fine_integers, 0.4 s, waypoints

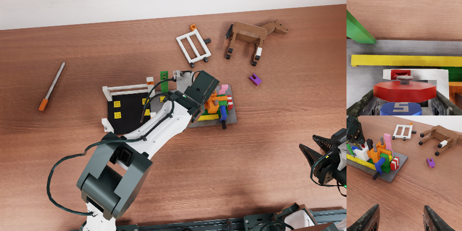R 191 -303 218, 80 41 -45, 46 -89 0, 39. L 388 -9 83, 50 0 -87, 3 -100 2, 45. Camera 49 61 910, 33 -4 -94, -8 -100 1
19128,-30283,21844,-24076,-5886,-14925,3934,38750,-876,8272,30225,579,8130,4495

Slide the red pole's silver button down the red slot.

19136,-30299,21864,-24077,-5891,-14929,3952,38150,-468,8303,30061,873,8562,3184
